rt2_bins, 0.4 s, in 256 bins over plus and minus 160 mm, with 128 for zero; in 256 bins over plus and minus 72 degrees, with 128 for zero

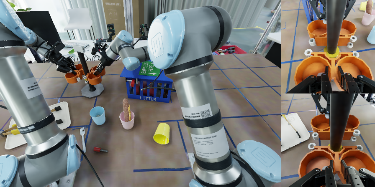R 597 219 155, 11 66 -74, 99 -17 0, 22. L 620 352 156, -11 -65 -75, -99 17 0, 22. Camera -144 -25 651, 73 -3 -68, -6 -100 -2

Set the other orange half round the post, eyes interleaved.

0 129 132 128 127 128 128 254 127 126 127 128 128 128 254
